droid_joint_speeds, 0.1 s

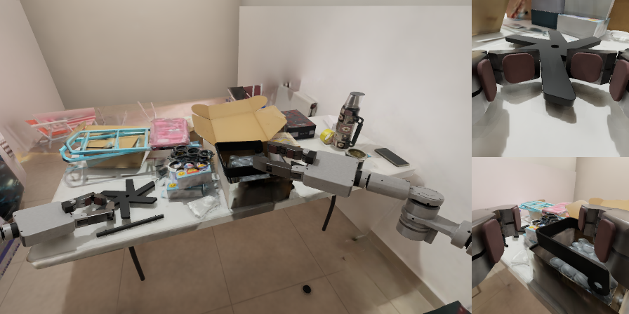R joints 146 -47 20 82 -16 24 -100, 696 -105 954, 52 85 -7, 85 -52 -3, 101. L joints 32 21 13 -73 -31 -42 -44, 698 460 719, 72 -63 -28, -65 -76 3, 5. Torso joints 121. Base. Camera 55 -1 1364, 83 -1 -55, 0 -100 2

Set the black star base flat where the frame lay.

[0.00, 0.00, 0.00, 0.00, 0.00, 0.00, 0.00, 0.00, -0.01, 0.01, 0.00, 0.00, -0.01, 0.00, 0.00, 1.00, 0.000, 0.000, 0.000, 0.00]
